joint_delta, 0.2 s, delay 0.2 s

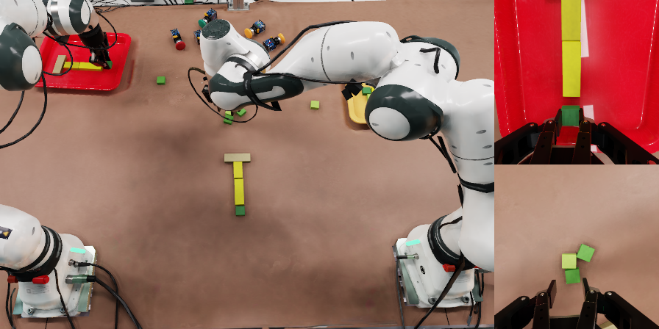R joints 46 46 8 -81 -9 128 80, 448 50 62, 2 -2 -100, -39 -92 1, 44. L joints -15 41 13 -93 -11 133 -82, 677 484 35, -1 0 -100, 100 -9 -2, 27. Camera -179 -14 1016, 41 0 -91, -2 -100 -1

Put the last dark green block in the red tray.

R486528513483495554452501 L501515504503500516502473
